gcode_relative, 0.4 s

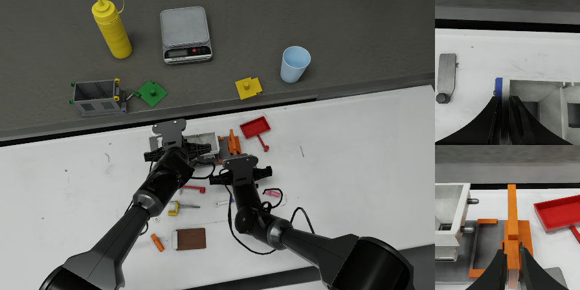R 417 -86 65, 86 0 -50, 0 -100 0, 8. L 462 62 92, 57 0 -82, 1 -100 1, 6. Camera 161 1 794, 38 -5 -92, -14 -99 0

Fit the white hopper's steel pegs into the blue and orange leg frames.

T1 G91 G1 X0.4 Y4.3 Z-2.1 A0.0 B0.0 C0.0 S0.0
T2 G91 G1 X0.0 Y0.0 Z0.0 A0.0 B0.0 C0.0 S0.0
